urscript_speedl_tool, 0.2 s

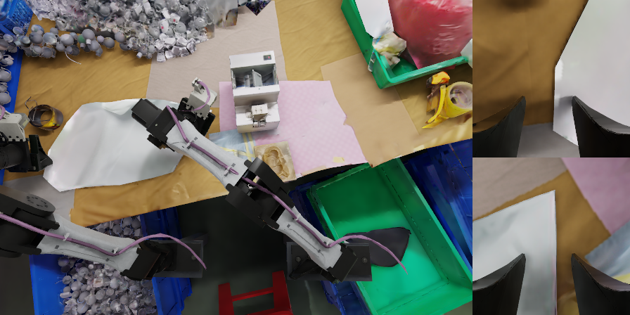R -147 759 263, 28 78 56, 84 9 -54, 48. L -619 758 160, 0 91 42, 100 2 -3, 49. Camera 780, -4 98 21, 100 4 0

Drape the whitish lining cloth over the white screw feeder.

speedl(in_tool([-0.003, 0.002, 0.003, 0.02, 0.04, -0.01]), a=5) # right
rq_move(237) # right
speedl(in_tool([-0.003, 0.001, 0.001, 0.02, 0.01, 0.00]), a=5) # left
rq_move(232) # left
